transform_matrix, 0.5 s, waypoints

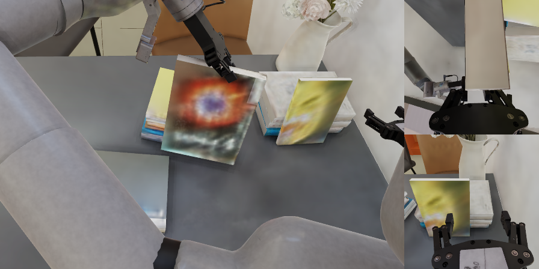R 490 -166 221, 87 39 -30, 42 -91 3, 70. L 435 179 263, -8 -71 -70, 97 9 -21, 22. Camera -70 197 737, 59 0 -81, 23 -96 17
right matrix: 0.264 0.423 0.867 0.490 0.156 -0.906 0.394 -0.166 0.952 0.031 -0.305 0.221; gripper: 0.070
left matrix: -0.217 0.972 -0.083 0.435 0.695 0.094 -0.712 0.179 -0.685 -0.213 -0.697 0.263; gripper: 0.022

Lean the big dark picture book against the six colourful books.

left matrix: -0.220 0.971 -0.091 0.433 0.698 0.091 -0.710 0.178 -0.682 -0.220 -0.698 0.250; gripper: 0.000
